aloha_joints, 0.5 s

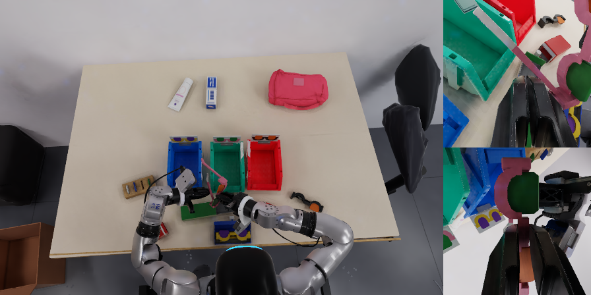R joints -72 -62 62 -35 -59 -10 31, 261 45 163, 44 77 -45, -58 63 52, 9. L joints -39 43 -1 -9 -32 63 -62, 286 83 120, 23 -88 -42, -84 -40 36, 1. Camera 33 38 1035, 41 0 -91, 0 -100 0
[-0.676, 0.751, -0.024, -0.163, -0.557, 1.105, -1.083, 0.02, -1.248, -1.084, 1.078, -0.618, -1.028, -0.176, 0.533, 0.11]

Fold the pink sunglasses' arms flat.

[-0.767, 0.712, 0.037, -0.304, -0.730, 1.339, -0.889, 0.02, -1.248, -1.084, 1.078, -0.618, -1.028, -0.177, 0.533, 0.00]
